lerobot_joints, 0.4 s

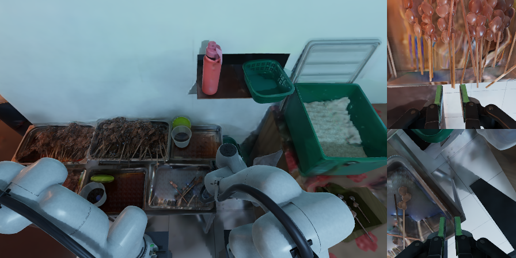R joints 9 -17 10 -169 1 153 55, 311 -166 191, 1 -4 -100, -58 -81 2, 16. L joints 60 32 6 -106 -2 137 69, 256 841 161, -4 -1 -100, 0 -100 1, 28. Camera -89 -6 1277, 56 -1 -83, -2 -100 0
{"right_j1.pos": 9.2, "right_j2.pos": -16.7, "right_j3.pos": 10.1, "right_j4.pos": -169.2, "right_j5.pos": 1.5, "right_j6.pos": 152.8, "right_j7.pos": 55.3, "right_grip.pos": 18, "left_j1.pos": 59.9, "left_j2.pos": 31.9, "left_j3.pos": 6.3, "left_j4.pos": -106.2, "left_j5.pos": -1.8, "left_j6.pos": 136.6, "left_j7.pos": 68.7, "left_grip.pos": 31}

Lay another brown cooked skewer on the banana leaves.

{"right_j1.pos": 15.4, "right_j2.pos": 9.7, "right_j3.pos": 17.7, "right_j4.pos": -155.6, "right_j5.pos": -11.1, "right_j6.pos": 164.4, "right_j7.pos": 90.0, "right_grip.pos": 17, "left_j1.pos": 59.9, "left_j2.pos": 31.9, "left_j3.pos": 6.3, "left_j4.pos": -106.2, "left_j5.pos": -1.8, "left_j6.pos": 136.6, "left_j7.pos": 68.7, "left_grip.pos": 31}
